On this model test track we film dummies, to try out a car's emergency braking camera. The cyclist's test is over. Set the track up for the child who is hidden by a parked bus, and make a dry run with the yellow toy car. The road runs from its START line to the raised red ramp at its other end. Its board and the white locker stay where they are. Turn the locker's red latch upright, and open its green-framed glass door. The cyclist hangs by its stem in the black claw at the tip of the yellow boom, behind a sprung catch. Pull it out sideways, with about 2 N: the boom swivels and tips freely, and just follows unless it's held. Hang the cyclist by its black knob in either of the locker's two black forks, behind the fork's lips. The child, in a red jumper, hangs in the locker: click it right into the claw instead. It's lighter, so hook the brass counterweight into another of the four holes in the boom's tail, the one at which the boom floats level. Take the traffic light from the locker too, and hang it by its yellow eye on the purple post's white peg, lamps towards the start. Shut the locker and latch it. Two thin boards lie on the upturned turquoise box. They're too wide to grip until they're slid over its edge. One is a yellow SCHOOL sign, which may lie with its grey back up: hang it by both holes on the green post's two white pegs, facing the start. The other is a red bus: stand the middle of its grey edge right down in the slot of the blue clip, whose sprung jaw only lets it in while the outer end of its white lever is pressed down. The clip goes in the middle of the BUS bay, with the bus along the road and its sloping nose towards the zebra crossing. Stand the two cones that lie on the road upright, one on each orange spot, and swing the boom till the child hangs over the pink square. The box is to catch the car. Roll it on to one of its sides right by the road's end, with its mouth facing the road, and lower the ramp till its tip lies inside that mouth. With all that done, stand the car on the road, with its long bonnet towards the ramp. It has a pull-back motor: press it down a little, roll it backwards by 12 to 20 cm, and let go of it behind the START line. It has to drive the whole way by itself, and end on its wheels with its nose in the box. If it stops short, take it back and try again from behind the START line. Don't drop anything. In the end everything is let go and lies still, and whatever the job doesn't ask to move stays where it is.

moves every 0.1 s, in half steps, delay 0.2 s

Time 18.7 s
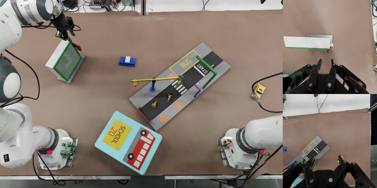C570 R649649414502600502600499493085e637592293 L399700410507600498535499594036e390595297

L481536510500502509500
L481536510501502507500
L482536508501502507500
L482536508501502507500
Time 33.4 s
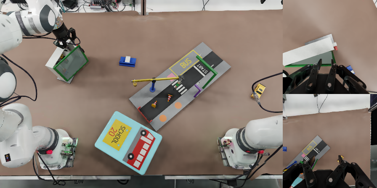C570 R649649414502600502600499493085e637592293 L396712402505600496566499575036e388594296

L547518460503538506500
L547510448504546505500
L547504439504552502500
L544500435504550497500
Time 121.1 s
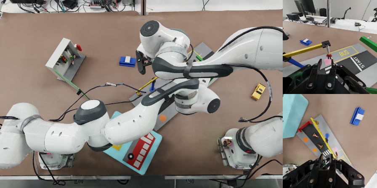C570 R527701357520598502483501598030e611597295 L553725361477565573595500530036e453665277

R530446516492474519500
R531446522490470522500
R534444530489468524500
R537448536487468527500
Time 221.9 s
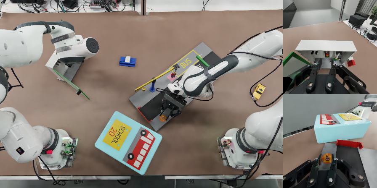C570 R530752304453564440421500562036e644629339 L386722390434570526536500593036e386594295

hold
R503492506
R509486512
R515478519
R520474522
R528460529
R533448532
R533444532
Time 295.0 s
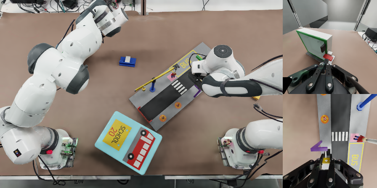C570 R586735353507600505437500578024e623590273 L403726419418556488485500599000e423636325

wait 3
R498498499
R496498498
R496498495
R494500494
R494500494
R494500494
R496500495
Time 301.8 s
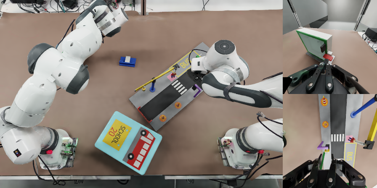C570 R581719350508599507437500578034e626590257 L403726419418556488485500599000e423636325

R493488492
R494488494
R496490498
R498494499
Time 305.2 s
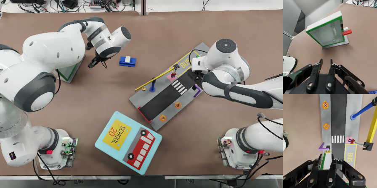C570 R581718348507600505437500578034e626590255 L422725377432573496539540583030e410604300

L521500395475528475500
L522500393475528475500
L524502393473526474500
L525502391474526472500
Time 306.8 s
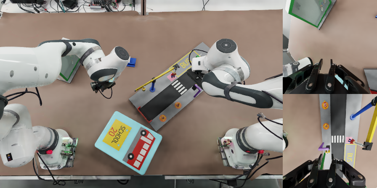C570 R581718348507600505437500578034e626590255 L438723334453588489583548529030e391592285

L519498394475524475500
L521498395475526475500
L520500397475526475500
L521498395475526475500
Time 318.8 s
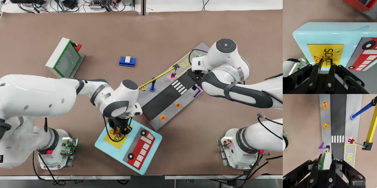C570 R580718348507600505437500578034e626590255 L464733277474586457586501450030e399594278

L510424524499494497500
L510434528499494497500
L507448524499494497500
L506456515498494499500
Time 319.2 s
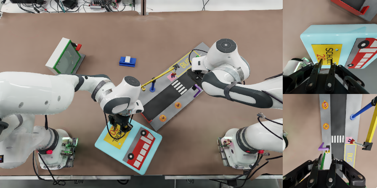C570 R580718348507600505437500578034e626590255 L466728282473587458586501448030e397593279

L505462507
L504466505
L504470505
L504472505
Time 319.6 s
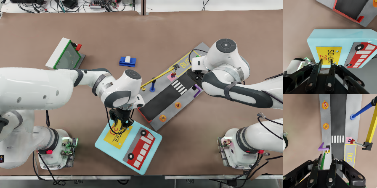C570 R580718348507600505437500578034e626590255 L467725286474587458586501450030e397593280

L504474505
L505476503
L503478499
L503480495
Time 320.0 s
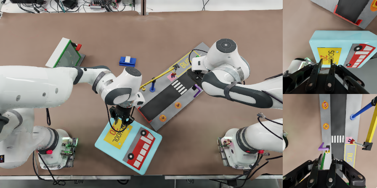C570 R580718348507600505437500578034e626590255 L468724288474587458587501450030e397593280

L500482491
L501482489
L501482489
L501482489
L500484491
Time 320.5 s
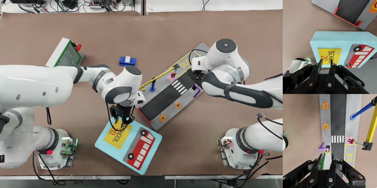C570 R580718348507600505437500578034e626590255 L468723288474587458587501450030e397593280

L500486491
L500488491
L500490491
L500492491
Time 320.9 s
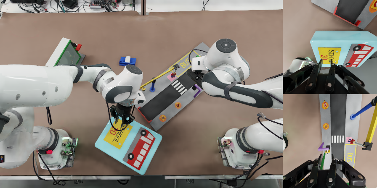C570 R580718348507600505437500578034e626590255 L468722288474586457587501450030e397593280

L499492493
L498494492
L497498494
L496500495
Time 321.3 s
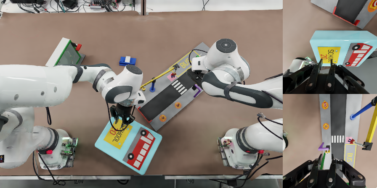C570 R580718348507600505437500578034e626590255 L468721288474587457586501450030e396593280

L496502495
L496504495
L497504496
L500502496
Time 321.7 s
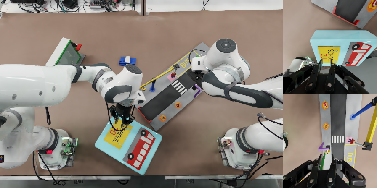C570 R580718348507600505437500578034e626590255 L468721288474586457587501450030e396593280

hold
L504500500
L504500500
L504502502
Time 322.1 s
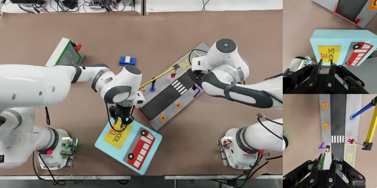C570 R580718348507600505437500578034e626590255 L468721287475586456587501451030e395593280

L504502502
L504502502
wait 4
L488506473
L476508448
L464510424
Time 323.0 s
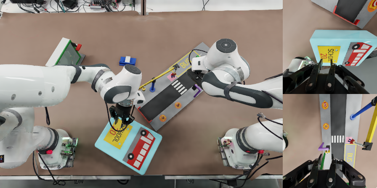C570 R580718348507600505437500578034e626590255 L468721287475586456587500451030e394592280

L456506410
L454504409
L452502412
L453502415
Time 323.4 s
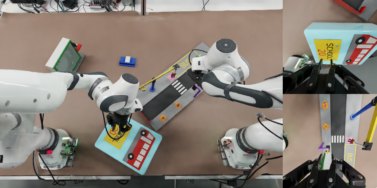C570 R580718348507600505437500578034e626590255 L463723275474586456587501451030e391591278

L455502419
L469498444
L478512461
L485522474
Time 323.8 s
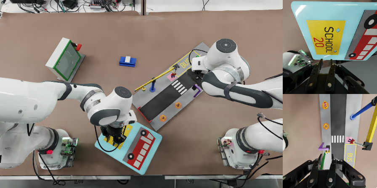C570 R580718348507600505437500578034e626590255 L456725262474586456587501451030e385590276

L489528478
L492532485
L499532490
L502532496
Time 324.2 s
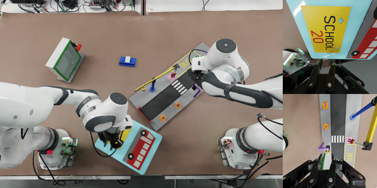C570 R580718348507600505437500578034e626590255 L454728259475587456588501452030e383590276

L505526498
L506528501
L507530499
L507528499
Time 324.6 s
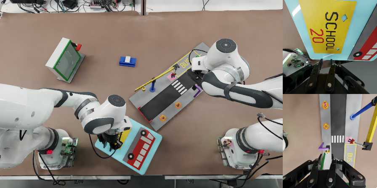C570 R580718348507600505437500578034e626590255 L453730258476587456588501453030e384590276

L507530499
L506532501498506499500
L506528501498506499500
L506524501498506499500
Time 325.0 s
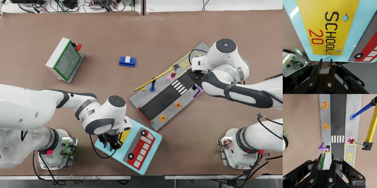C570 R580718348507600505437500578034e626590255 L453732258477587456588500453030e385590275

L507518499498506499500
L507516499498506499500
L507514499498506499500
L505514498499506502500
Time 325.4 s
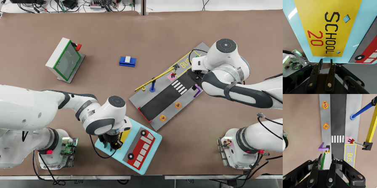C570 R580718348507600505437500578034e626590255 L453733258477587456589500454030e387590275

L504512500
L506510501
L510504503
L508506502
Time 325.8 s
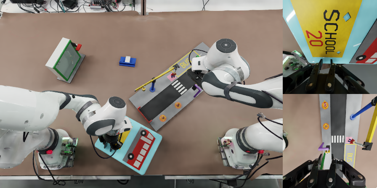C570 R580718348507600505437500578034e626590255 L453734258476587456588500452030e388591275

L507506504
L504506505
L503506504
L503506504
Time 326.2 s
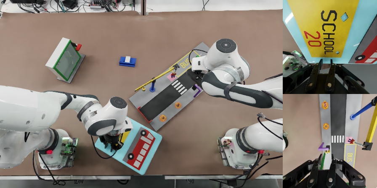C570 R580718348507600505437500578034e626590255 L454734258476587456587500451030e389591275

L503506504
L503506504
L503506504
L503506504
L503506504
L503506504
L503506504
L503502506
L504498509
L512500520
L517500532
L522500544
L523500554
L520500559
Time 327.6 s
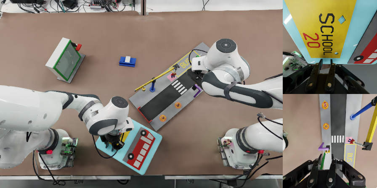C570 R580718348507600505437500578034e626590255 L457734260476587456587499452030e391591275

L519500561
L516500563
L516500563
L507500554
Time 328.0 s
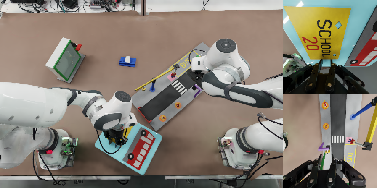C570 R580718348507600505437500578034e626590255 L460734264477586455588498453030e394592276

L504502552505504503500
L502502551505504503500
L500502550505504503500
L500502550505504503500
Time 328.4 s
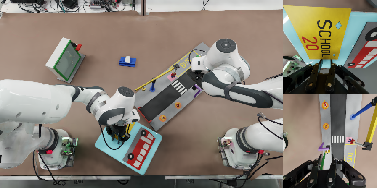C570 R580718348507600505437500578034e626590255 L463734268478586454588498453030e396593276

L498502549504504505500
L496502545504504505500
L496502545504504505500
L497502546505504503500
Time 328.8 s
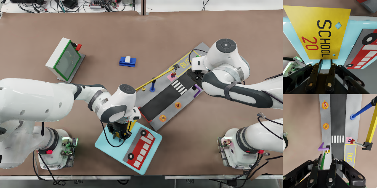C570 R580718348507600505437500578034e626590255 L465734270478586454588497453030e398593277

L497502544507504504500
L494502540507504504500
L492502536507504504500
L488502534507504504500
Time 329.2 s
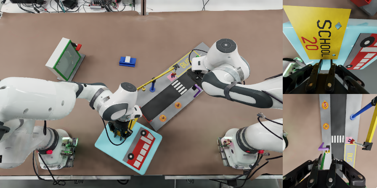C570 R580718348507600505437500578034e626590255 L466734272478586454588497453030e399594277

L489502533505504503500
L489502533505504503500
L489502528505502503500
L489502519
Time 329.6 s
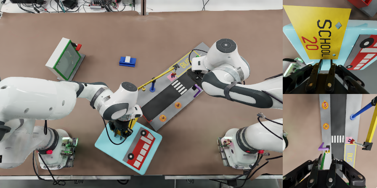C570 R580718348507600505437500578034e626590255 L466734274477586455588498452030e399594277

L489502512
L491502509
L491502509
L492502507
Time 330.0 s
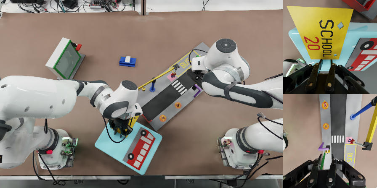C570 R580718348507600505437500578034e626590255 L465734275477587456588499452030e399594278

L492502507
L493500505
L493500505
L492500502
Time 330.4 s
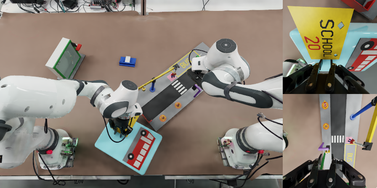C570 R580718348507600505437500578034e626590255 L465734276477587456587499451030e399594278

L492500502
L492500502
L493500501
L493500501
L493500501
L493500501
L493500501
L493500501
L490490497
L487480491
L488452493
L489424494
L500418509
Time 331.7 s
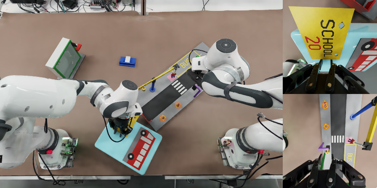C570 R580718348507600505437500578034e626590255 L465734277475587457587500450030e399594278

L509418516
L514428521496496498500
L510440519496496500500
L509450509
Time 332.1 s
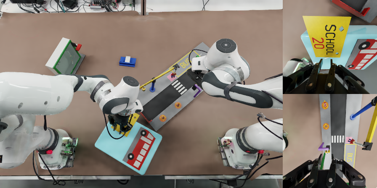C570 R580718348507600505437500578034e626590255 L465728282475587458586501450030e397593279

L507458504
L507464499
L507466499
L509468500
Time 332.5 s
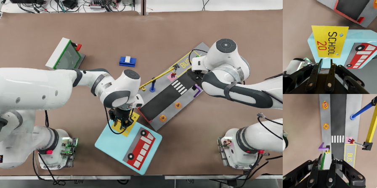C570 R580718348507600505437500578034e626590255 L466725286475587458587501451030e396593279

L509468500
L509472500
L507474495
L506478489
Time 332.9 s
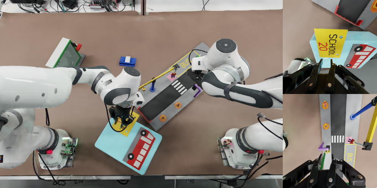C570 R580718348507600505437500578034e626590255 L467724288475587458587501451030e396593280

L505478487
L503478486
L504478484
L504478484
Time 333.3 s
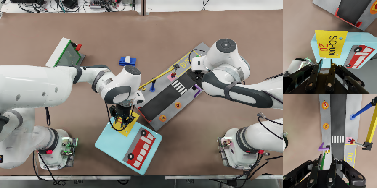C570 R580718348507600505437500578034e626590255 L467724289475587458587501451030e397593280

L505480487
L504484489
L502488488
L501492489
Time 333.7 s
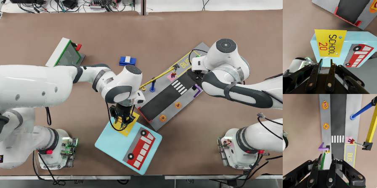C570 R580718348507600505437500578034e626590255 L468722288474586457587501450030e397593280

L500494488
L500494491
L499494493
L499494493
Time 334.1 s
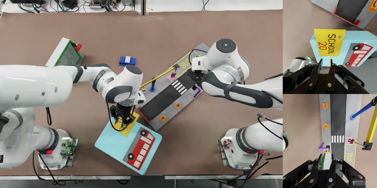C570 R580718348507600505437500578034e626590255 L468722288474586457587501450030e397593280

L497496494
L497500494
L497502494
L496504495
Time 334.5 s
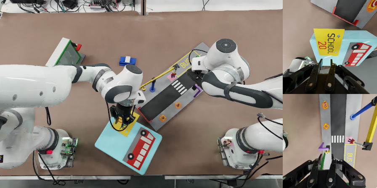C570 R580718348507600505437500578034e626590255 L468720287475586457587500450030e396593280

L496504498
hold
hold
L504500502
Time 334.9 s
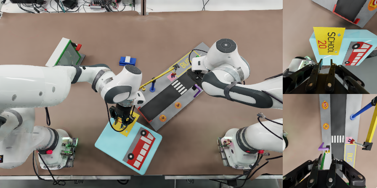C570 R580718348507600505437500578034e626590255 L468721287474586456587500450030e395593280

L504500502
L503502504
L503502504
L503502504
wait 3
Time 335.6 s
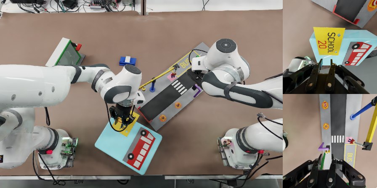C570 R580718348507600505437500578034e626590255 L468721287475586456587500451030e395593280

hold
L501504507497502494500
L503504515492504485500
L504506527487508477500
L501506535484512471500
L500506541481514467500
L501504544480516466500
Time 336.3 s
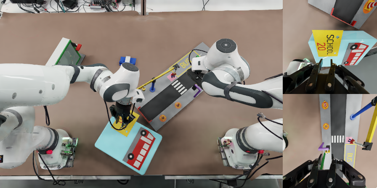C570 R580718348507600505437500578034e626590255 L469722289482586453586490449030e395593281

L503504545480516466500
L504506543481514467500
L506510540482514470500
L505514537482516470500
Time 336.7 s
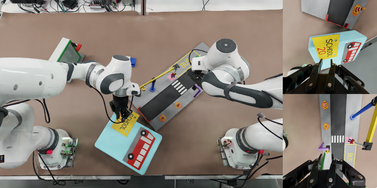C570 R580718348507600505437500578034e626590255 L470722295494584445579471446030e394593283

L507516538481516472500
L504518539480516473500
L505518541480518473500
L508518543480518473500
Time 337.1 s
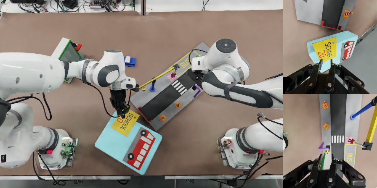C570 R580718348507600505437500578034e626590255 L470722300504579439570454445030e395593285

L514516546480518473500
L517516548480518473500
L517516548480518473500
L516518550480518473500
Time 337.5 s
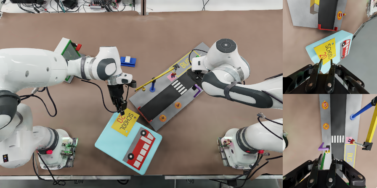C570 R580718348507600505437500578034e626590255 L470723305513572432557438446030e399596289

L514518549480518473500
L514518549480518473500
L514518549480518471500
L514520549480518471500
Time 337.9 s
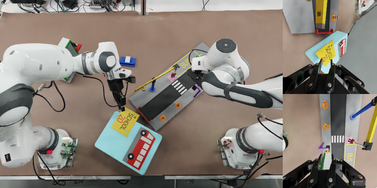C570 R580718348507600505437500578034e626590255 L471723310517565426546429447030e404599293

L514520549478518470500
L515520547478518470500
L516520538481514476500
L513520534484514480500
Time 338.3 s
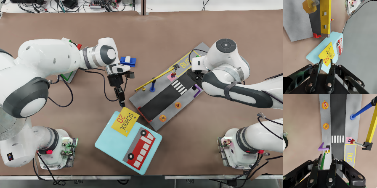C570 R580718348507600505437500578034e626590255 L471724315521556420531419451030e410604298

L512518527485512481500
L512516527485512481500
L512514525484512482500
L509514525484512482500
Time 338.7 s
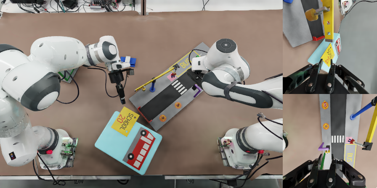C570 R580718348507600505437500578034e626590255 L472725319523550417522414454030e414608304

L508516527484512482500
L507516524486510483500
L507516517488508489500
L505514512490506493500
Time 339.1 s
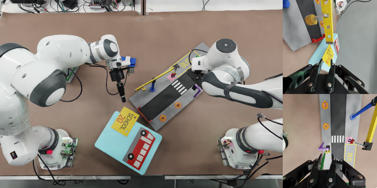C570 R580718348507600505437500578034e626590255 L473725321523545414514411457030e416612307

L505512507492506493500
L505510507492506493500
L503508506491504495500
L502510508493504496500
